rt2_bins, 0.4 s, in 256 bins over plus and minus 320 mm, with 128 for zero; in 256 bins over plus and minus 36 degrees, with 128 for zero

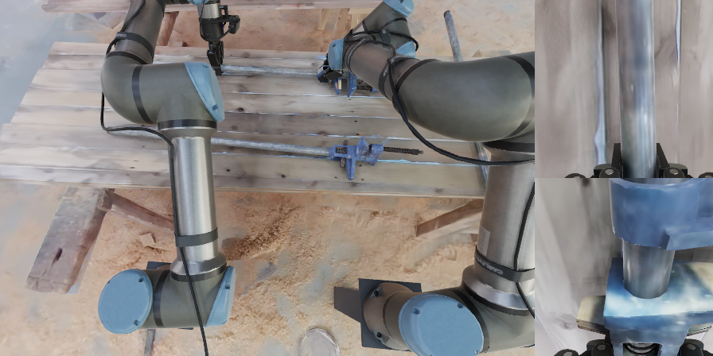R 766 -114 27, 0 52 -85, -100 0 0, 41. L 762 264 32, -43 -3 -90, -90 1 43, 26. Camera 67 -1 758, 36 7 -93, 8 -100 -4

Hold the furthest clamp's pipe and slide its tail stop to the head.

0 128 126 128 128 128 128 251 128 128 128 128 128 128 255
